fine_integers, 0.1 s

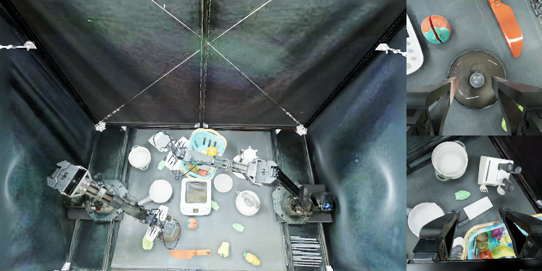R 199 147 189, 37 46 -81, 85 -52 10, 65. L -131 152 67, -19 -42 -89, -92 39 1, 45. Camera -211 11 1255, 43 -2 -90, 1 -100 2
19929,14734,18929,-24118,-14065,-8522,6500,-13071,15241,6671,15003,-22633,3563,4474

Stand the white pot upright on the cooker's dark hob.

19928,14725,18911,-24121,-14057,-8522,6500,-10336,16920,9391,15146,-23027,3209,4594
